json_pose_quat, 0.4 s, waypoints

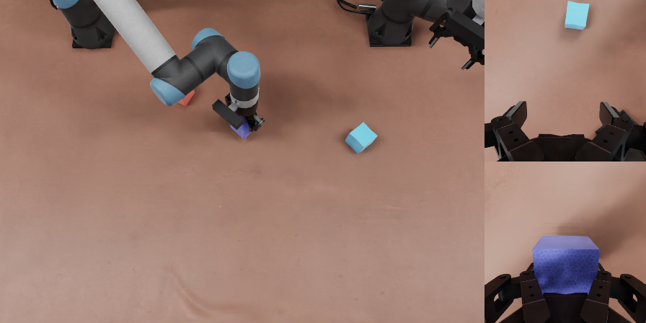R 388 16 61, -1 -1 -100, -68 -73 1, 50. L 334 517 314, 0 0 -100, -69 -72 0, 85. Camera 869 25 1047, -33 -2 -94, 0 100 -2
{"right": {"position": [0.388, 0.016, 0.061], "rotation": [0.004, 0.931, -0.366, -0.002], "gripper": 0.050}, "left": {"position": [0.334, 0.517, 0.314], "rotation": [0.002, 0.928, -0.373, 0.000], "gripper": 0.085}}

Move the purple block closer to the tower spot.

{"right": {"position": [0.334, 0.084, 0.054], "rotation": [0.004, 0.929, -0.371, -0.002], "gripper": 0.011}}
